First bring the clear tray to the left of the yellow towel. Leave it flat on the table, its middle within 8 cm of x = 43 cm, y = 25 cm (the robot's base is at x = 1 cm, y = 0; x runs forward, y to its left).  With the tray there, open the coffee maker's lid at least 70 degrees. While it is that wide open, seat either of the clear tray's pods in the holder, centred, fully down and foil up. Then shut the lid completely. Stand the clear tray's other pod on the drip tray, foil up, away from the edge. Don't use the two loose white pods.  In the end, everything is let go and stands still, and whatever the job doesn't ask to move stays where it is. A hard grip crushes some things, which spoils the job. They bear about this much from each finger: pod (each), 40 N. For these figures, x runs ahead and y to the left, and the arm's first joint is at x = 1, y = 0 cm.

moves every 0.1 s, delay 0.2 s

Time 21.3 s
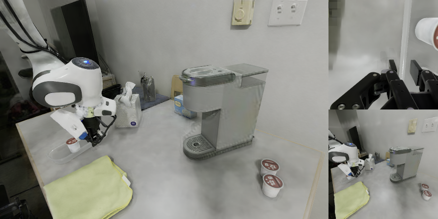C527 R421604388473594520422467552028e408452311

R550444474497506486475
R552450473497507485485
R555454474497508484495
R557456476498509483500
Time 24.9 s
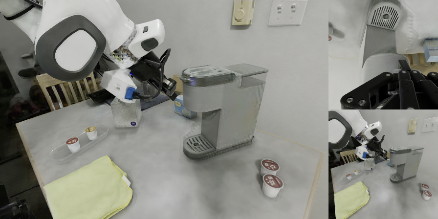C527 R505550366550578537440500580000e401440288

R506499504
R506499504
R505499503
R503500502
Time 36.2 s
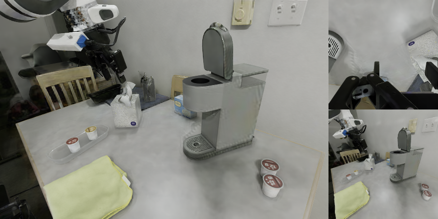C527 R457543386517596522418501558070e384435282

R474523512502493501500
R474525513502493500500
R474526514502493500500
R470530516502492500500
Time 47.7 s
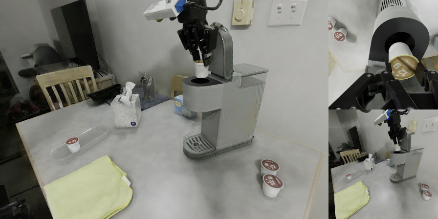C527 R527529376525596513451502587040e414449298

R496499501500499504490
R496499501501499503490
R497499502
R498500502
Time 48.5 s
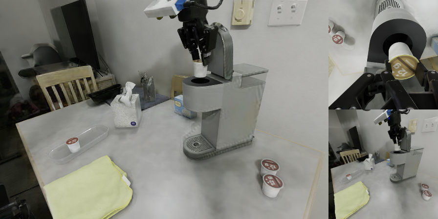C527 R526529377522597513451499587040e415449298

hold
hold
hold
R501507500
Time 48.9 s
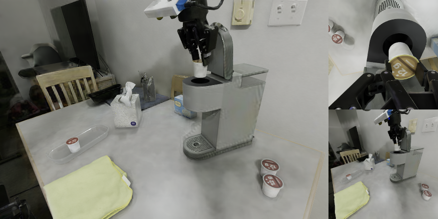C527 R526529377522597513450500587040e415450298

R502514501
R502520501
R503522501
R503520502
R502517501
R501511501
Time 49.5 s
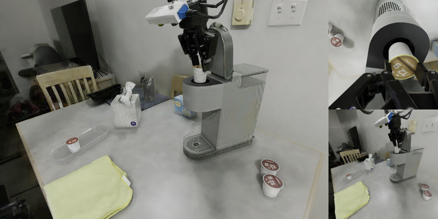C527 R527534377521597512450500587040e417451299

R500509500
R500508500
R500509499
R499511499
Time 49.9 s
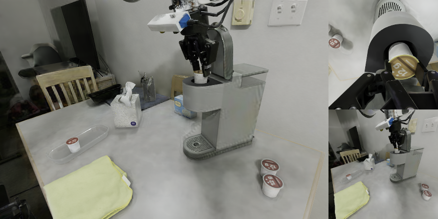C527 R527537377521597512450500587040e418452300

R499510499
R499507500
R499504500
R500502500
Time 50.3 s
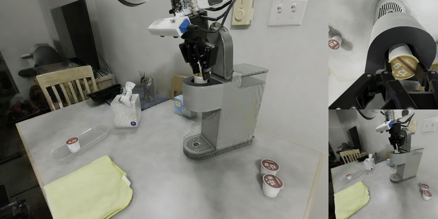C527 R527540377521597512450500587040e418452300

hold
hold
R499502499
R498501498
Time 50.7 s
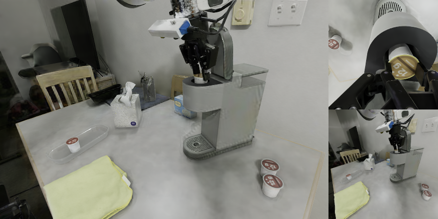C527 R528540377522597513450500587040e418452300

R497499498
R497497498
R497496498
R498497499
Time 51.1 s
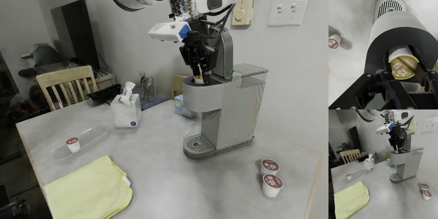C527 R528541377522597513450499587040e418452300

R499498499
hold
hold
hold
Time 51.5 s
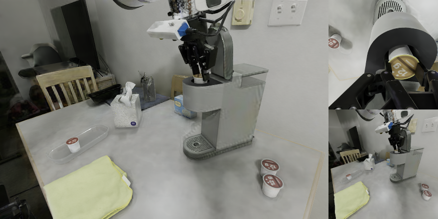C527 R527540377523596514450499587040e417451300

hold
R500501500499500500517
R500501500499500500517
R500501500499500500517
R500501500499500500512
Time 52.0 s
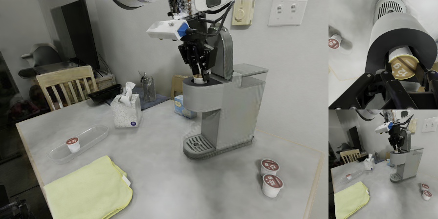C527 R527540377522596514450499587043e417451300

hold
hold
hold
hold
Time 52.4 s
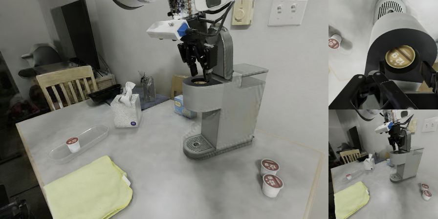C527 R527540377522597514450499587057e417451300

hold
hold
hold
hold
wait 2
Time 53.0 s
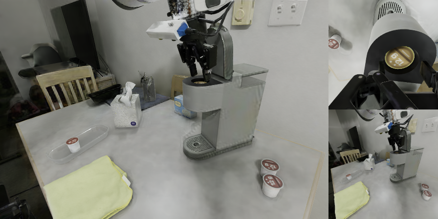C527 R526540377522597513449500586057e417451300

hold
hold
hold
hold
R502499501
R502499501
R502499501
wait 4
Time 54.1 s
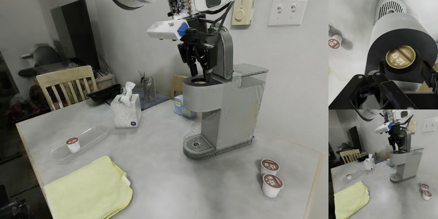C527 R527540377523597513450500587057e417451300

hold
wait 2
R497489499
R495479498
R492459497502499498460
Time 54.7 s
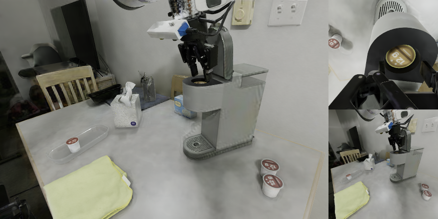C527 R527540377522597513450500587057e417451300

R488442496503498496460
R485428494505496493460
R482422493507494490460
R483422492508491487465
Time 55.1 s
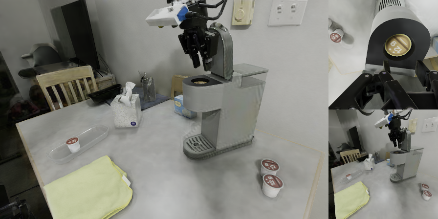C527 R527527378526595515450500586035e414448297

R483426492509489486475
R501436499509492485485
R518446506510495486495
R533468511509497488500
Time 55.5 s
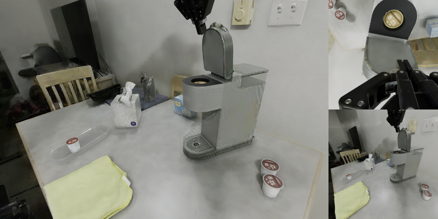C527 R526502377537590524445501583000e407443292

R543486514508498490500
R537497513506498493500
R537510515504498496500
R537518516503498497500
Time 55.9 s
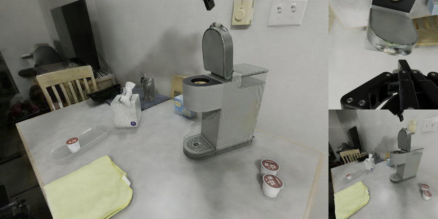C527 R533494379545584529445501584000e406442291

R530525514502497498500
R524530511503497498500
R506529504502497499500
R490525497502496499500
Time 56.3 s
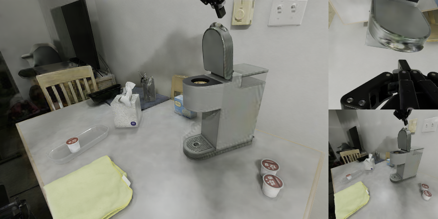C527 R542501383547583529446501584000e412447295

R473520490501496500500
R460518485501496501500
R460513486501496501500
R456516484500496502500
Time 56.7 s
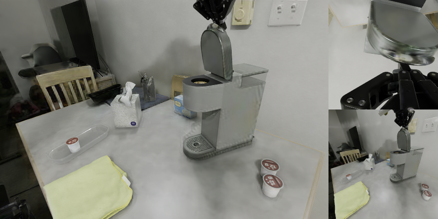C527 R541508383546584529446501584000e413448296

R454521483499495503500
R461519486500496502500
R463525487499496503500
R466529487499496503500
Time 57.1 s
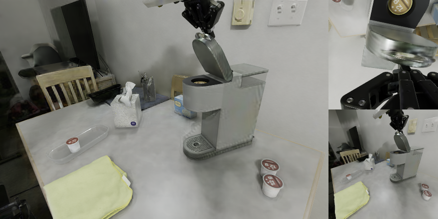C527 R532514379543586528444501583000e409444293

R471526490500496502500
R475527491500496502500
R479524493500496501500
R482519494501497501500
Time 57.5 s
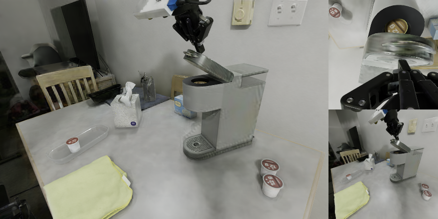C527 R526522377539588526444501583000e406442291

R485517496502497500500
R487515497502497499500
R488513498502497499500
R490510498502497499500
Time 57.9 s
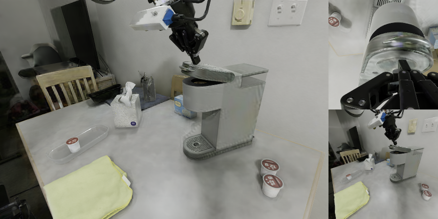C527 R523529375537589525443501582000e406442291

R491509499502497498500
R492509499502497498500
R492510500502497498500
R493510499502497498500
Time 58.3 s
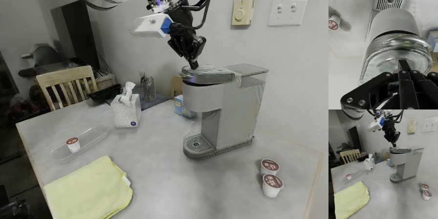C527 R522531375537589525443501582000e406442291

R494509500502497498500
R495507500502497499500
R495505500502497499500
R495504500502497499500
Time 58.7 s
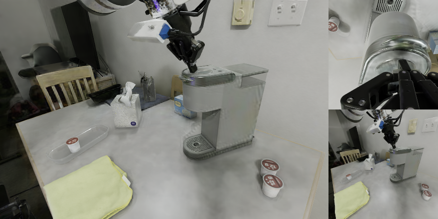C527 R521533374538589525443501582000e406442291

R495504500502497499500
R495504500502498499500
R495504500502498499500
R495504499
R494504498
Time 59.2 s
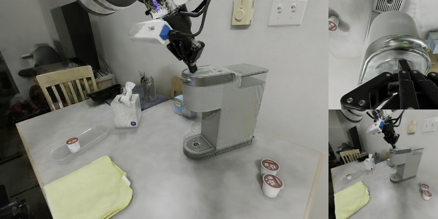C527 R521533375538589527442500582000e406442291

R494504498
R494504498
R494504498
R495504498
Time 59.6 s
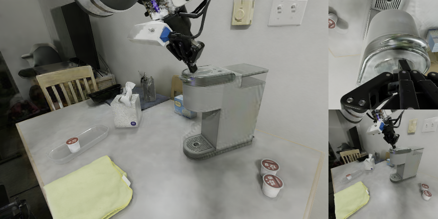C527 R521533375539588528442500581000e405442291

R495504497
R486499494
R477494490
R463493489499497501540
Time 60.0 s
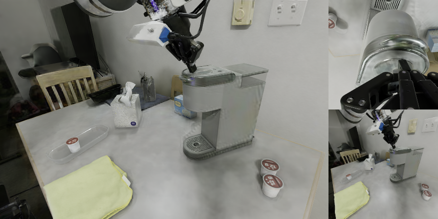C527 R520533375539588528441500581000e405442291

R454492488499495501540
R459491490499495501540
R458496493499490500540
R459498497499485500540
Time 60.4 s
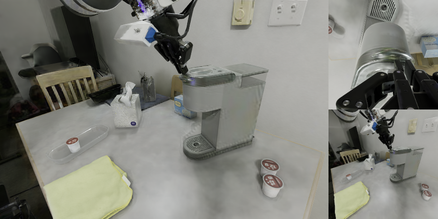C527 R511534373536589529439500579017e400439288

R466498500500485499539
R465498503500484499530
R464499505500483498521
R465499507501483498512
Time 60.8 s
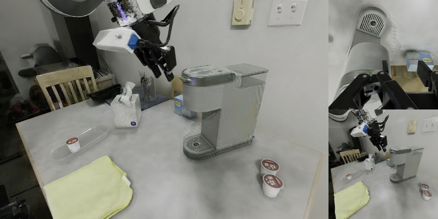C527 R498537372530590531429499570053e393437284

R463499508501482498500
R463500508501482497500
R466499508501483497500
R465500508501483497500
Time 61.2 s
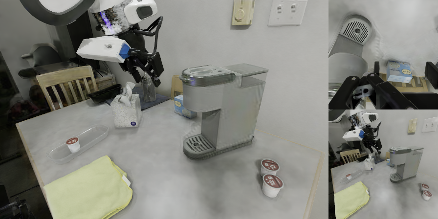C527 R485542373522591535417499556070e389436282

R464501509501482498500
R465501509501482498500
R464503509501482498500
R464504509501482498500
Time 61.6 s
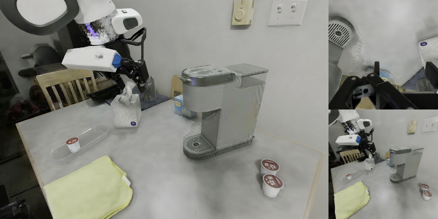C527 R471547374514592538407499537070e385435280

R465505510501483499500
R464506510503482499500
R464507511506481499500
R469505511507483499500
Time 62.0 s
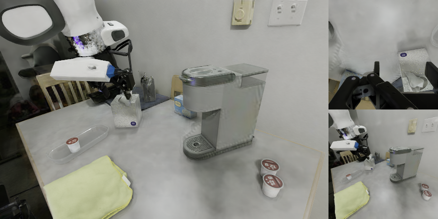C527 R460553374507592539402498522070e384435279

R471506511508483499500
R472507511508483499500
R475506512508484499500
R473508513508483499500
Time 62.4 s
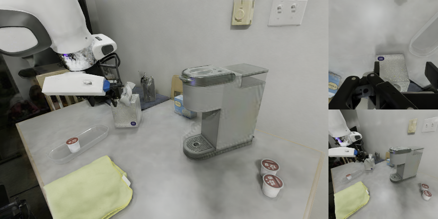C527 R446560375496590544400495501070e383435279

R472511514508482499500
R473512515508483500500
R472515516508483501500
R471517517508482501500
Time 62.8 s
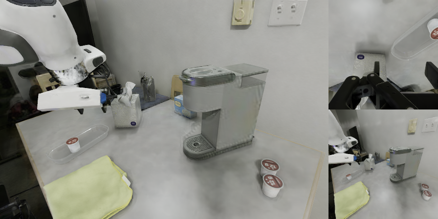C527 R436565376490587548401496486070e383435280

R473516517508483501500
R473517518508482501500
R472518519509482501500
R473517519509483501500
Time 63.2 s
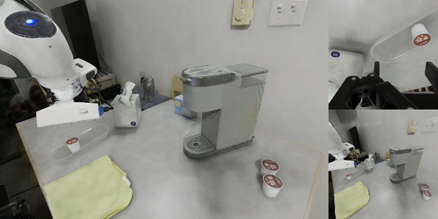C527 R425572376480584550405495469070e385436284

R475517519508484501500
R478515519507485501500
R482511520507487501500
R486508521506489501500
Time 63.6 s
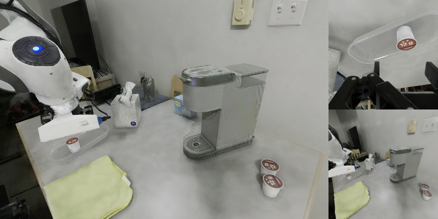C527 R414581376468580551413496452070e388437290

R491505522506491500500
R497500522505494500500
R499498523505495500500
R500497523505496500500
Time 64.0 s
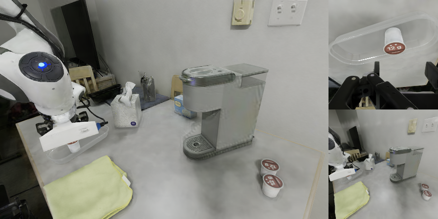C527 R408585376463578550417497444070e389439293

R499498522505496500500
R499498522504496500500
R498499522504495501500
R498499522504495501500
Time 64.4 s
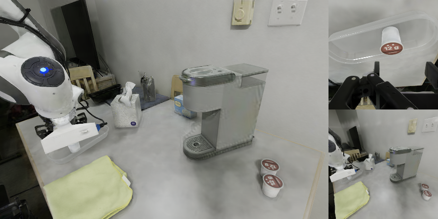C527 R406586376461578550420498441070e390439295

R501498522504497501500
R504496521504498500500
R506495521503499500500
R506493521503499500500
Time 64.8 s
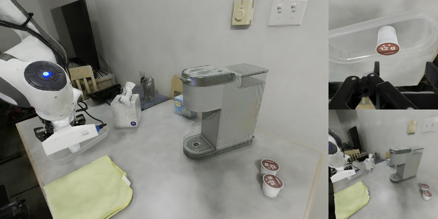C527 R404588377459577549422498438070e391440297

R506493521503499500500
R506493520503499500500
R506494517
R505497511
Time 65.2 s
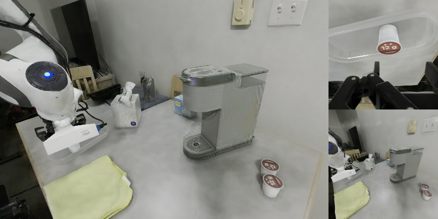C527 R404587378459576550422499437070e391440297

R503499505
hold
R500501498
R500500497
